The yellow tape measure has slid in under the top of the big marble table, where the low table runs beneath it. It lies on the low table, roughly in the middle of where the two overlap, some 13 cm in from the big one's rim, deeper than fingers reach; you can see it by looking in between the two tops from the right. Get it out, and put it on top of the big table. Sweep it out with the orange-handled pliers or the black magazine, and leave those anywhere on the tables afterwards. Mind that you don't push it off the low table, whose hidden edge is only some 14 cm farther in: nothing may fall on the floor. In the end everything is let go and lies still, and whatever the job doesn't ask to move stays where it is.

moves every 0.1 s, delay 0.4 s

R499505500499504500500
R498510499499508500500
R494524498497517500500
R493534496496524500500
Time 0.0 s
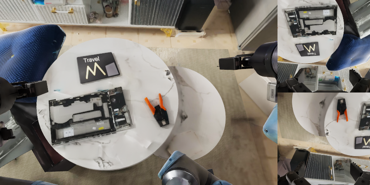C569 R575619321492587549402502481088 L436619295491587549401499484088

R490544496494532501500
R490548495494535501500
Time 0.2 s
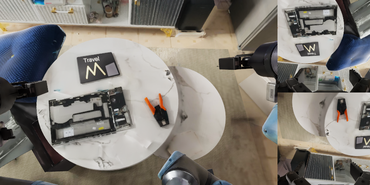C569 R575620321494587549401502486088 L436619295491587549401499484088

R488551495494537502500
R488552495494537502500
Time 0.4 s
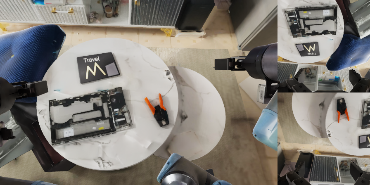C569 R574626320501588547400502499088 L436619295491587549401499484088

R488554495494539504500
R487555495494540504500
